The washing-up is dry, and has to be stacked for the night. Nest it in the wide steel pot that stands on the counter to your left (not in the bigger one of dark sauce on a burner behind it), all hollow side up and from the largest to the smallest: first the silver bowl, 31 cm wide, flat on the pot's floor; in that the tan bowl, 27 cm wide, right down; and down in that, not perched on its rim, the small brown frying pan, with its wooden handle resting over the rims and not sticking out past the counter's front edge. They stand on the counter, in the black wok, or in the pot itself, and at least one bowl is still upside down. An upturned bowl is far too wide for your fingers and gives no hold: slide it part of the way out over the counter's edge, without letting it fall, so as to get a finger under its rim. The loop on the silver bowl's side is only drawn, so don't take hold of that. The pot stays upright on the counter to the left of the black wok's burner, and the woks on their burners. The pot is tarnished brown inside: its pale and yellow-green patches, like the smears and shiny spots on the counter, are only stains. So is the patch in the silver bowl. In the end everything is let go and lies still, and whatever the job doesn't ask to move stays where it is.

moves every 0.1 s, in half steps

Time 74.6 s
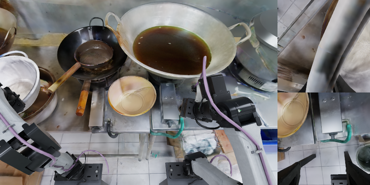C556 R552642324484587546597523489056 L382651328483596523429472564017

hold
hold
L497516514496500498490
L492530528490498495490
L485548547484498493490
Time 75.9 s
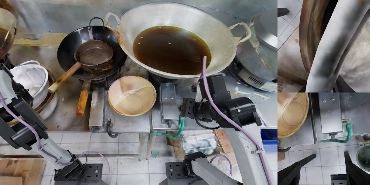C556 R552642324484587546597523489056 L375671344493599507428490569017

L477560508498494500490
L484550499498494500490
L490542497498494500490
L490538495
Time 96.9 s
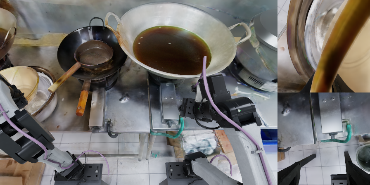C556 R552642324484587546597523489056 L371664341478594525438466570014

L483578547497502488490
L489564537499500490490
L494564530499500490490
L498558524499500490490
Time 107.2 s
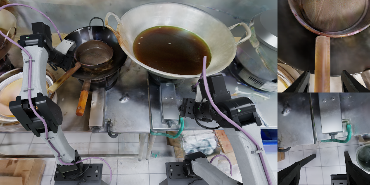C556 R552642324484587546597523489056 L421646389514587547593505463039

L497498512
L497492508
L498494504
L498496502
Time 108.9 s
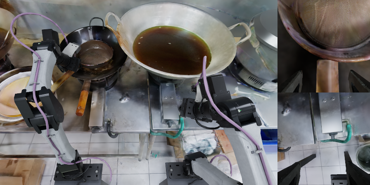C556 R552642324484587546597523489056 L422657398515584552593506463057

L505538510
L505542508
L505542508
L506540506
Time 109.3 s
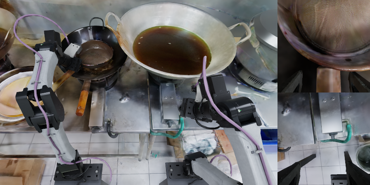C556 R552642324484587546597523489056 L422660400515584552593506463057

L506540506
L504536502
L502532500
L500528498
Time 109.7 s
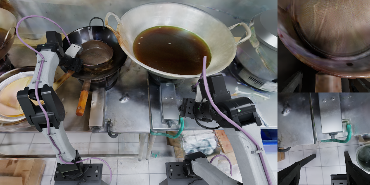C556 R552642324484587546597523489056 L423661401515584552593506463057

L502526496
L500524496
L500516496
L498506498
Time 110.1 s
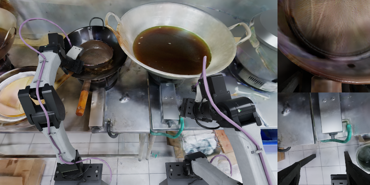C556 R552642324484587546597523489056 L423665401515585550593505463057

hold
L500500500502500500460
L500500498502502500460
L500498498500502500461
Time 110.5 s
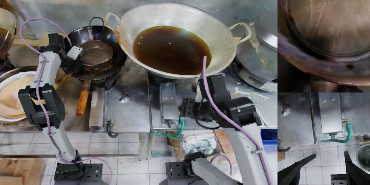C556 R552642324484587546597523489056 L424665401515585550593505463027

L498498496500500502474
L496498496500500502474
L496498496500500502474
L496498496
L496498496
L498498496
L498498496
L498480494
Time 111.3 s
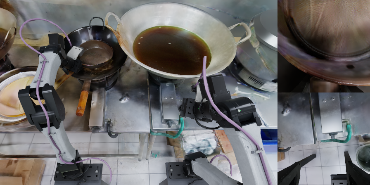C556 R552642324484587546597523489056 L424665401515585551593505463027

L497464490
L495434484
L493406481
L489376485506502498490
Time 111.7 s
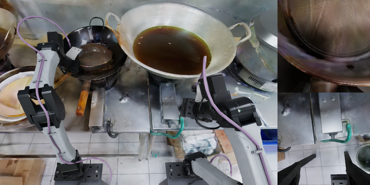C556 R552642324484587546597523489056 L422663396513590542593504463027

L486352497516502497490
L493366512526504496490
L503390520530504494490
L514422523529506492490
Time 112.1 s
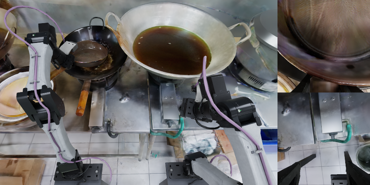C556 R552642324484587546597523489056 L418653394510591540594505465027

L518432523527506492490
L516428533531506492490
L515426539535506492490
L515428539534506494490
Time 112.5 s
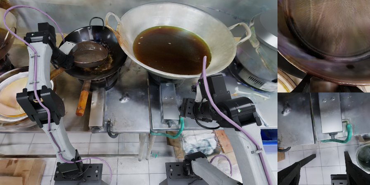C556 R552642324484587546597523489056 L419652393511591540593504464027

L516438535531506492490
L512450527525506494490
L509460519518504495490
L505470512512502497490
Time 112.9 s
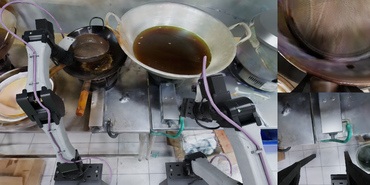C556 R552642324484587546597523489056 L420647397515587547593505463027

L502482504508500501490
L500490500
L498494498
L498496494
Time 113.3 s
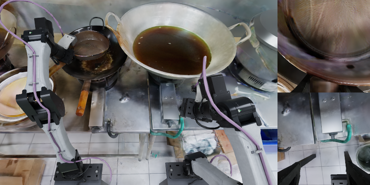C556 R552642324484587546597523489056 L421646398515585550592505462027

L500498494
L500500494
L498504496
L496510498
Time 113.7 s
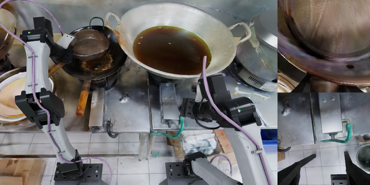C556 R552642324484587546597523489056 L421644397515585551592506462027

L496510500
L498508500
L498504502
L498504502
L490492493500490498490
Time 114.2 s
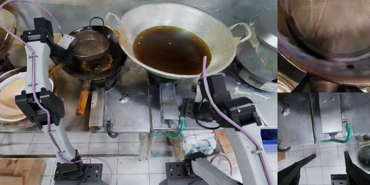C556 R552642324484587546597523489056 L421645397515585550593506463027

L485482487500482496490
L480466475502468494490
L470452464505458492490
L463446455507450492490
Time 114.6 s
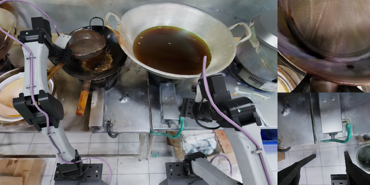C556 R552642324484587546597523489056 L419641393511585552597503476027

L459444453509446493490
L457454453507442492490
L455464457506442494490
L453474457504440496490
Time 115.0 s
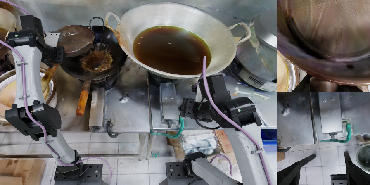C556 R552642324484587546597523489056 L415634386502583556600499498027

L447480456504440498490
L441482454504438500490
L437482451504438502490
L433486451502438502490
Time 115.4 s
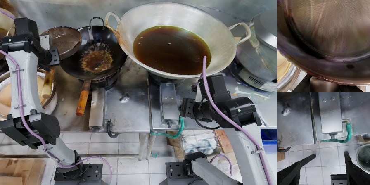C556 R552642324484587546597523489056 L410632377491583555597495524027

L433492449500438502490
L431506449496438502490
L430518447492436501490
L427532449488438501490
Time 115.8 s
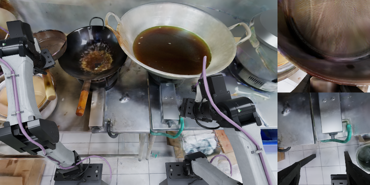C556 R552642324484587546597523489056 L403631369479584550585490552027

L423540453486438499490
L421552458484438499490
L421558460482438499490
L422568466480440501490
